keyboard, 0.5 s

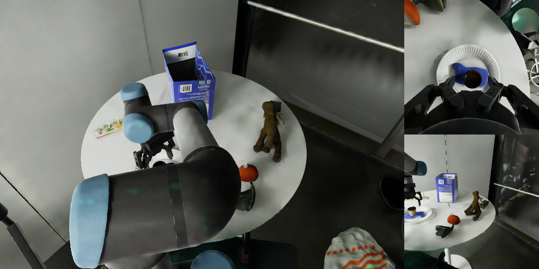R -146 794 570, 17 97 -19, -72 -1 -69, 85. Camera 870, 0 75 67, 100 0 0

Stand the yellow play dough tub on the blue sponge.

> r25
